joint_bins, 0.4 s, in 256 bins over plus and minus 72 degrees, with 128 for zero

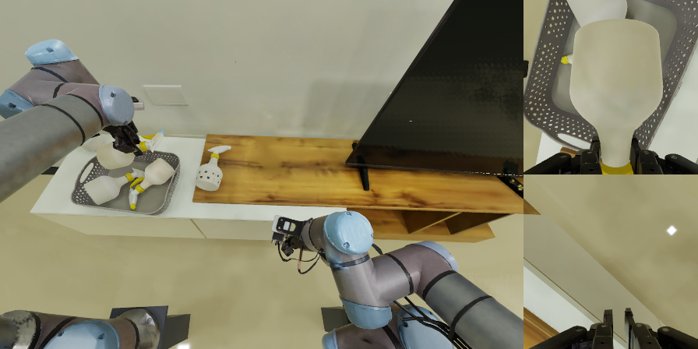R joints 104 -117 151 -140 -82 -25, 248 -112 522, 24 20 -95, -66 75 -1, 14. L joints 83 -83 101 -107 -99 74, 528 378 626, -4 -16 -99, 98 17 -7, 32. Camera 75 1 1177, 53 -4 -85, -4 -100 2

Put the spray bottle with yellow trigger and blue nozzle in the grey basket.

128 128 128 128 128 128 41 136 134 123 128 127 151 30
